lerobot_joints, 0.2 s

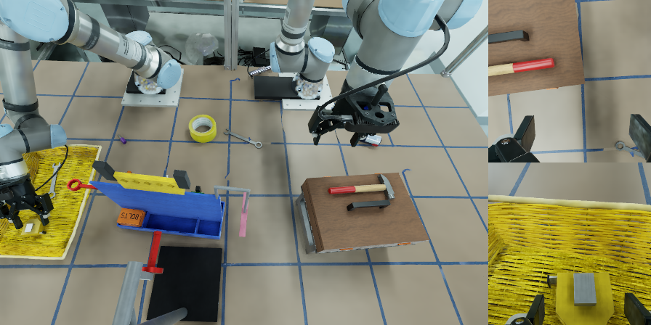R joints 46 -51 110 -181 -56 -43, 671 -627 31, 69 10 -72, 14 -99 -1, 76. L joints -89 -93 -87 -82 91 4, 549 261 356, 12 1 -99, -4 -100 -2, 87. Camera 860 13 813, -48 5 -87, 1 100 5
{"right_j1.pos": 46.4, "right_j2.pos": -51.2, "right_j3.pos": 110.4, "right_j4.pos": -181.1, "right_j5.pos": -56.4, "right_j6.pos": -42.6, "right_grip.pos": 86, "left_j1.pos": -88.5, "left_j2.pos": -93.0, "left_j3.pos": -87.5, "left_j4.pos": -82.2, "left_j5.pos": 90.8, "left_j6.pos": 4.1, "left_grip.pos": 100}

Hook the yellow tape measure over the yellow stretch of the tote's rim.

{"right_j1.pos": 46.7, "right_j2.pos": -50.5, "right_j3.pos": 110.2, "right_j4.pos": -181.7, "right_j5.pos": -56.6, "right_j6.pos": -42.4, "right_grip.pos": 86, "left_j1.pos": -88.5, "left_j2.pos": -93.0, "left_j3.pos": -87.5, "left_j4.pos": -82.2, "left_j5.pos": 90.8, "left_j6.pos": 4.1, "left_grip.pos": 100}
